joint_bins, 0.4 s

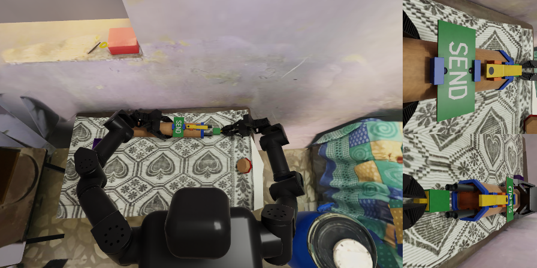R joints -32 -29 24 -60 -8 -6 79, 503 -148 32, 6 88 -47, 100 -7 -1, 7. L joints -70 41 -91 -61 39 -5 -60, 522 138 37, -4 -71 -71, -100 6 0, 78. Camera 72 -13 1153, 35 -1 -94, -4 -100 -1

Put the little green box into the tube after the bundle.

126 130 130 130 129 127 128 0 128 128 128 128 128 128 128 166
